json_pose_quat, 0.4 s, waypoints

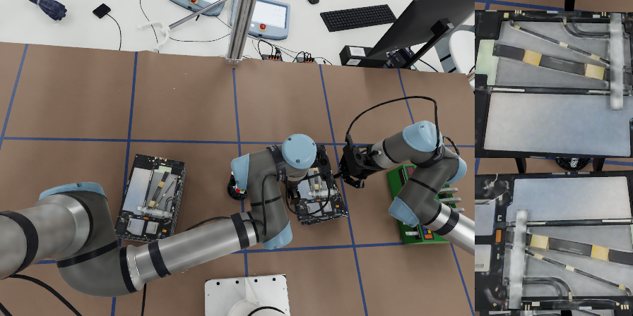R 412 -301 145, -2 24 -97, 100 10 0, 0. L 393 -129 130, 2 -25 -97, -99 -10 0, 88. Camera 149 195 980, 36 -18 -92, -7 -98 17
{"right": {"position": [0.412, -0.301, 0.145], "rotation": [0.090, -0.667, -0.735, -0.084], "gripper": 0.000}, "left": {"position": [0.393, -0.129, 0.130], "rotation": [0.084, 0.737, -0.664, 0.091], "gripper": 0.088}}

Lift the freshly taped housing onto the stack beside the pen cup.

{"right": {"position": [0.399, -0.206, 0.213], "rotation": [0.092, -0.682, -0.720, -0.091]}, "left": {"position": [0.391, -0.041, 0.199], "rotation": [0.090, 0.717, -0.685, 0.091]}}
